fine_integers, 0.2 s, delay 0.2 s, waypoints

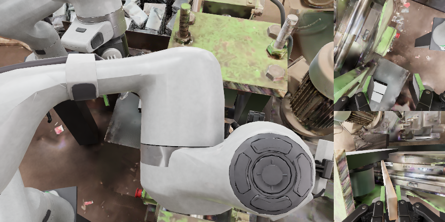R 540 -300 447, 29 39 -87, -31 -83 -47, 18. L 294 -125 409, 6 -34 -94, -98 -18 0, 74. Camera 347 -490 974, 7 48 -87, 99 -14 0
53991,-30020,44664,-26166,5163,-2974,1814,29446,-12468,40893,22165,-18569,3900,7418

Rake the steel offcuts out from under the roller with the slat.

52169,-31074,45383,-26117,4935,-2514,36,29431,-12473,40894,22227,-18472,4003,7486
